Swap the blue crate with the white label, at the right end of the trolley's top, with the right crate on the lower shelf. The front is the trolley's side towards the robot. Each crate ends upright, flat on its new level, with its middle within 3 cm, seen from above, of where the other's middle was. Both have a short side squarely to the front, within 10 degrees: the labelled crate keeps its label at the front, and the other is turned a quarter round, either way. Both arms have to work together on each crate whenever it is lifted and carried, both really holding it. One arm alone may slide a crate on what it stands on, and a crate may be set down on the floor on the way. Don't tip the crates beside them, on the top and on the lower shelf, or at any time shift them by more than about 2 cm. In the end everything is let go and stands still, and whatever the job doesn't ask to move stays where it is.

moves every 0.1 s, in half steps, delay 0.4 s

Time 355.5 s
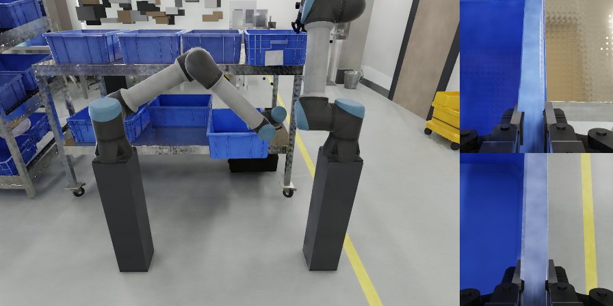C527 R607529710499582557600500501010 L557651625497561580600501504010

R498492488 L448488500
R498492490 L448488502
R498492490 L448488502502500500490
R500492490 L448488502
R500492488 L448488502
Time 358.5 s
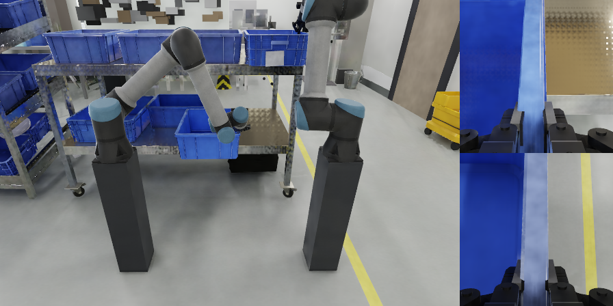C527 R607529704499583557600500501010 L513650622499561580600500501010

R498492486 L446490506
R498492486 L446490508
R500492486 L446490508
R500492484 L448490510
R500492484 L448492510
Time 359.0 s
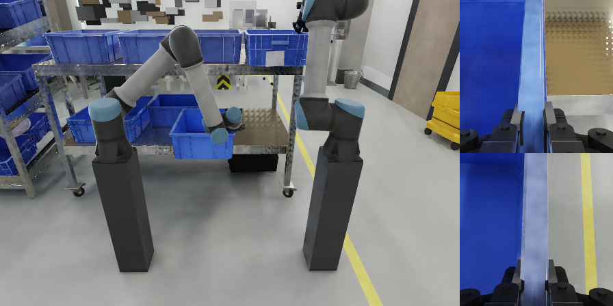C527 R607529702499583556600500501010 L505650622500560580600500500010

R500492484 L448492510
R500492484 L446492510
R498492484 L446492510
R498492484 L446492510
R499492482 L448492512
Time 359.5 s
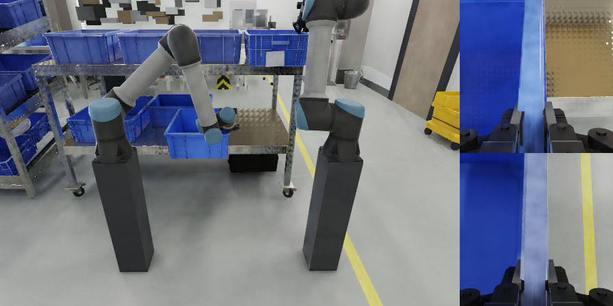C527 R607529701499583556600500501010 L498650623500560580600500500010

R499492482 L448492514
R501492480 L448492514
R501492480 L447492516
R501492480 L447492516
R501492480 L447492516
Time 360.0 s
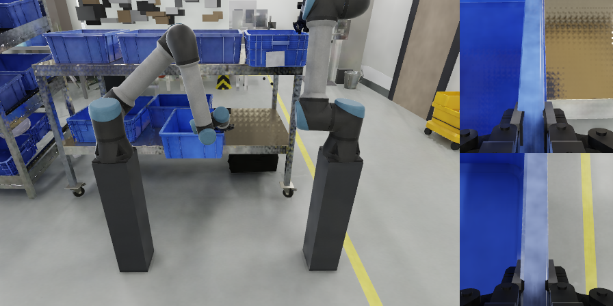C527 R607529699499583556600500501010 L491650624500560580600500500010

R501492480 L448492514
R499492480 L452492515
R498492484 L460492513
R498492484 L464494513
R500492484 L466496513
